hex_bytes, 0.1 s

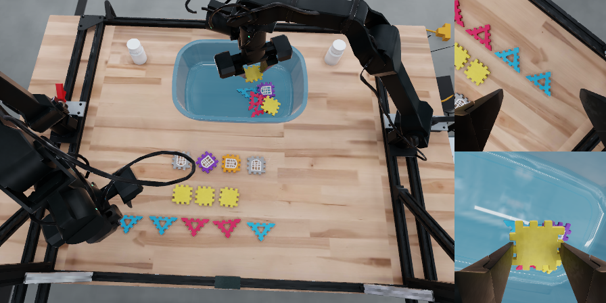R 73 690 456, 8 100 2, 96 -8 28, 44. L -239 630 70, 15 97 -20, -81 1 -58, 79. Camera 778, 0 95 32, 100 -1 0

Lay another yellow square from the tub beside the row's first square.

70A7B675C86783380289D800800800800800800002
